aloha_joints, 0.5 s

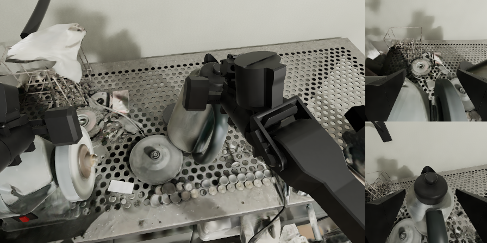R joints 18 72 71 -22 15 17, 395 -146 315, 92 3 -39, -4 -98 -17, 86. L joints -1 69 78 -42 1 -1, 359 219 314, 83 -3 -56, -3 -100 1, 86. Camera 65 -5 666, 56 -10 -82, -17 -99 1
[-0.026, 1.209, 1.356, -0.740, 0.009, -0.011, 1.00, 0.319, 1.264, 1.234, -0.389, 0.264, 0.305, 1.00]

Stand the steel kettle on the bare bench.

[-0.026, 1.209, 1.356, -0.740, 0.009, -0.010, 1.00, 0.295, 1.346, 1.232, -0.304, 0.246, 0.289, 1.00]
